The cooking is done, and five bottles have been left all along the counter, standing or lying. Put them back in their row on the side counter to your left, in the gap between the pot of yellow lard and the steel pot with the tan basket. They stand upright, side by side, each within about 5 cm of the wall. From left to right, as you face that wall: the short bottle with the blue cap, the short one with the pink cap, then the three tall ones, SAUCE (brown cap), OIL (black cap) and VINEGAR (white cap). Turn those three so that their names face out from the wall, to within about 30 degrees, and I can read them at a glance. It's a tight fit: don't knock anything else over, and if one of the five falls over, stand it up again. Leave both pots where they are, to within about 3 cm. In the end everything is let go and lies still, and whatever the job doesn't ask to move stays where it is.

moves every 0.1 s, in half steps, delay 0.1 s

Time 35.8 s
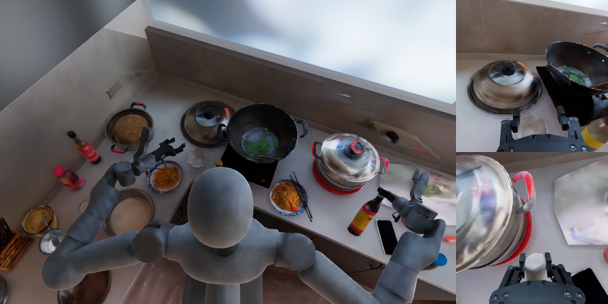C559 R665736342522570568590512459030e604705234 L451719391567531568574481436059e370705277

R460446447525490480490 L592488433506550520500
R460452447528492480490 L588498433506548520500
R463456445531492481490e406552448 L584504431507548522500
R465462444532492483490e404562459 L567508441507542519500
R466464446534494483490 L554508454507534515500
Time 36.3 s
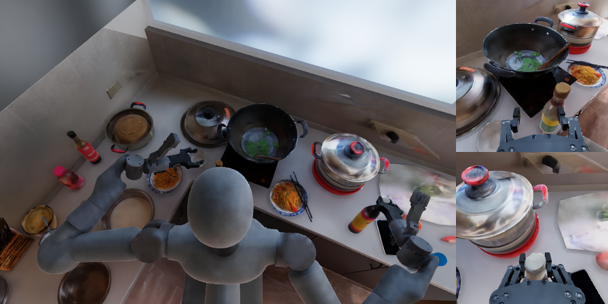C559 R655725328526548584595504469030e584712218 L472720373583543536542495410059e369698286

R471474454527494486490 L536506468505524511500
R477480460521496489490 L527506476504518510500
R484482475516496492490 L514502489502508503500
R489486483513498494490 L505498497
R494488490508498495490
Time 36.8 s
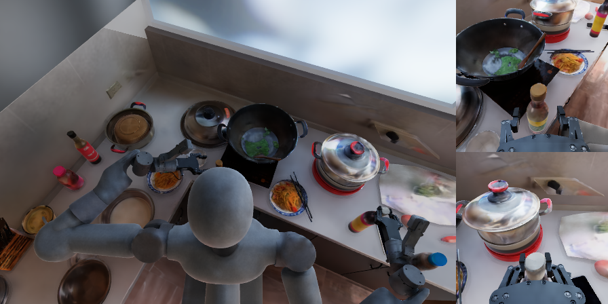C559 R650722319525531592596501473030e569718214 L478721368584547527531500405059e369694293

R495488492507498496490
R498488497505498497490
R500490500
R500490500e499512506
R498488501e499512506
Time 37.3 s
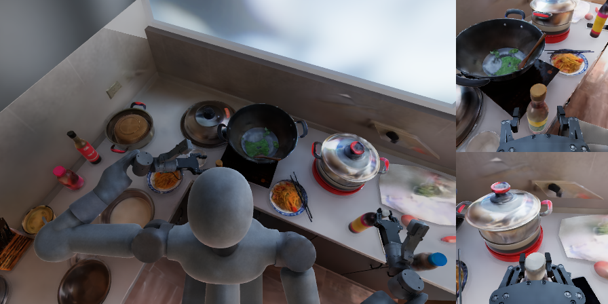C559 R650723318525530592596501474030e567720214 L478721368584547527531500405059e369694293

R499486503
R501486502
R499490503
R498494501
R498496501
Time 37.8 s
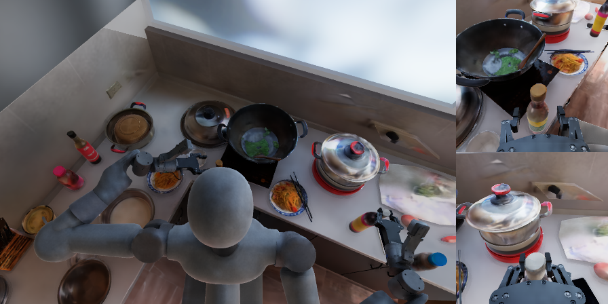C559 R650721318525528593596500474030e566721214 L478721368584547527531500405059e369694293

hold
hold
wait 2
L507504500
L514508500
L533522503
